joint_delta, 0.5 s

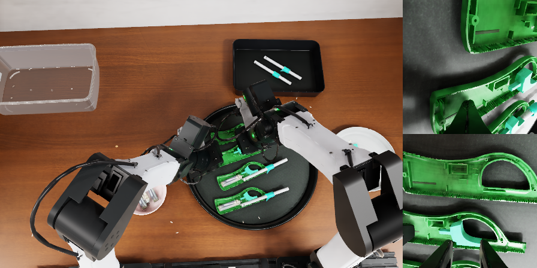R joints 21 102 63 -39 -7 5, 322 -103 59, 15 19 -97, 30 -94 -14, 23. L joints -35 108 49 0 21 -59, 290 -30 19, 18 -58 -80, 25 -76 60, 0. Camera 21 28 897, 37 -1 -93, -4 -100 0

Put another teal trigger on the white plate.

R521544516502500495501 L497501500494490497500
